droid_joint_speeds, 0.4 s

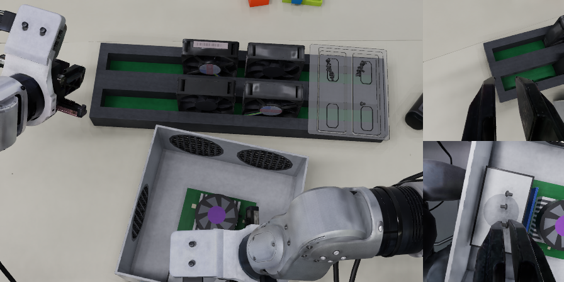R joints -79 -34 66 -30 93 73 -17, 165 34 73, -2 43 -90, 100 5 0, 6. L joints -56 66 -18 5 -76 70 4, 385 219 154, 69 -23 -69, -31 -95 1, 17. Camera 89 35 721, 34 1 -94, 4 -100 0

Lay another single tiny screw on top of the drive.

[0.05, 0.06, 0.08, 0.03, -0.08, -0.02, -0.05, 1.00, 0.00, 0.00, 0.00, 0.00, 0.00, 0.00, 0.00, 0.78]
